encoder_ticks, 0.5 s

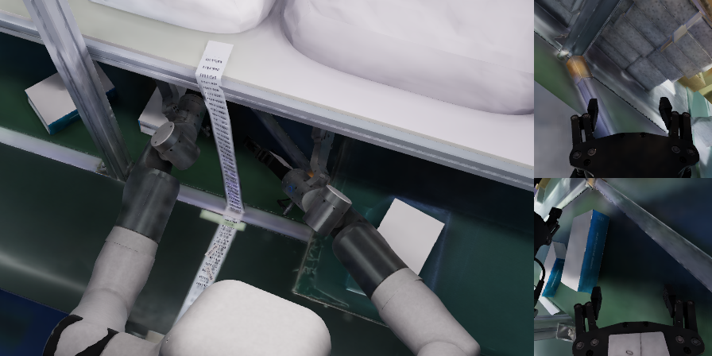R joints 52 5 -79 -62 111 7 -14, 543 196 39, 53 72 -45, 23 -63 -74, 70. L joints -20 17 4 -77 -59 9 21, 662 366 113, 95 20 -24, 30 -73 62, 70. Camera -62 -63 1279, 40 16 -90, 38 -93 0
2643,2111,1154,1341,3311,2125,1885,70,1815,2241,2093,1168,1372,2156,2282,70

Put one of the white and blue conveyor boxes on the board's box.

2643,2111,1154,1341,3311,2125,1885,70,1551,2262,2269,1480,1189,2029,2538,70
